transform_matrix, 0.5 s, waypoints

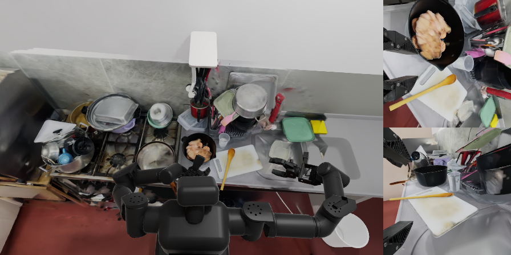R 363 -422 137, 39 81 -44, -19 -39 -90, 108. L 330 -49 150, 61 -38 -69, -50 -87 4, 45. Camera -154 10 1321, 54 2 -84, 4 -100 1
right matrix: 0.899 -0.191 0.394 0.363 -0.437 -0.395 0.808 -0.422 0.001 -0.899 -0.439 0.137; gripper: 0.108
left matrix: 0.611 -0.498 0.615 0.330 -0.320 -0.866 -0.384 -0.049 0.724 0.038 -0.689 0.150; gripper: 0.045

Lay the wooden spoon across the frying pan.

right matrix: 0.899 -0.192 0.394 0.363 -0.438 -0.396 0.807 -0.422 0.001 -0.898 -0.440 0.138
left matrix: 0.666 -0.487 0.566 0.293 -0.364 -0.874 -0.322 -0.125 0.651 0.009 -0.759 0.119; gripper: 0.041
